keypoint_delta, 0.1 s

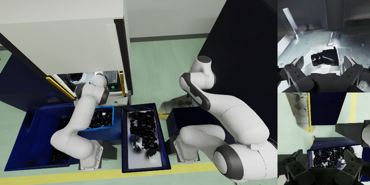R 339 832 469, 1 100 -4, 4 -4 -100, 85. L -463 1070 922, -29 53 80, 96 15 26, 85. Camera 1128, -2 87 49, 100 2 0

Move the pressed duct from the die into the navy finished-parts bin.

R500500500500500504500500496 L494515520504499502495498500
